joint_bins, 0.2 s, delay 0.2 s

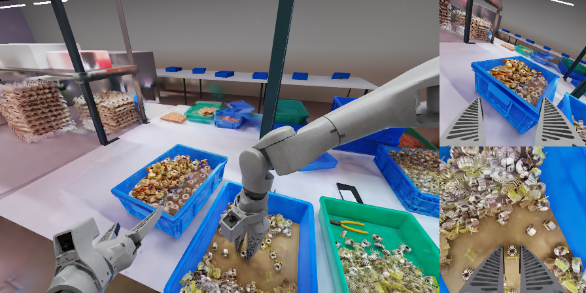R joints 33 -34 -122 -129 27 -43 48, 194 -46 35, -5 5 -100, 75 66 0, 32. L joints 141 -18 -10 -166 -18 31 -11, 212 261 165, 92 0 -38, 13 -94 32, 119. Base. Camera -119 26 594, 87 0 -50, 0 -100 0

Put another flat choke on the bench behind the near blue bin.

129 128 128 129 128 129 129 13 128 128 128 128 128 128 128 253 128 128 128
